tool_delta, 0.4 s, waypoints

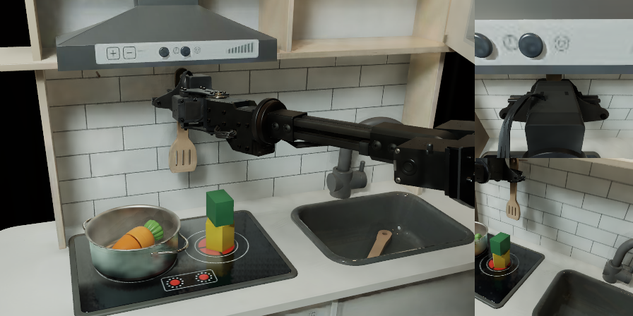R -73 182 691, -33 13 93, 94 1 34, 19. Camera 381, 1 37 93, 100 -2 0

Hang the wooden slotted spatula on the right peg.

R503502504500499500482
